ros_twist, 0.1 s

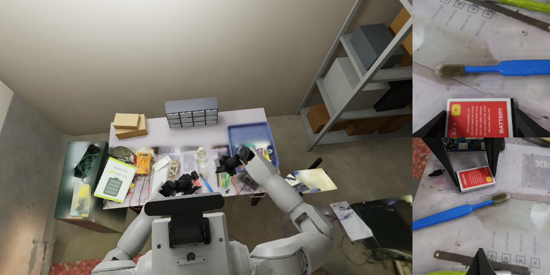R 464 -124 79, -10 70 -71, 99 15 0, 0. L 436 -1 14, 30 -64 -71, -91 -41 -1, 57. Camera 16 -48 1325, 47 -3 -88, -10 -99 -2

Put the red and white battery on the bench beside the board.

right_twist: {linear: {x: -0.001, y: -0.001, z: -0.008}, angular: {x: -0.04, y: 0.00, z: -0.02}}
right_gripper: {position: 0.000}
left_twist: {linear: {x: 0.000, y: 0.000, z: 0.000}, angular: {x: 0.00, y: 0.00, z: 0.00}}
left_gripper: {position: 0.045}
